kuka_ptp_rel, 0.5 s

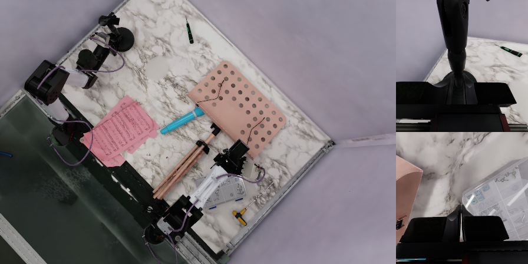R joints 1 113 80 -44 23 57, 396 -336 30, 19 -39 -90, -86 -51 4, 0. L joints 14 109 31 77 0 0, 442 420 89, 97 25 -4, 25 -97 0, 18. Camera 326 -212 1408, 5 6 -100, 71 -71 -1

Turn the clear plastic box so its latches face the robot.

R: PTP_REL {A1 -8.64, A2 -2.33, A3 -4.30, A4 4.85, A5 -2.24, A6 -8.36}
L: PTP_REL {A1 -0.36, A2 1.28, A3 0.62, A4 -4.56, A5 -0.37, A6 -0.09}
L: GRIP(0.0)
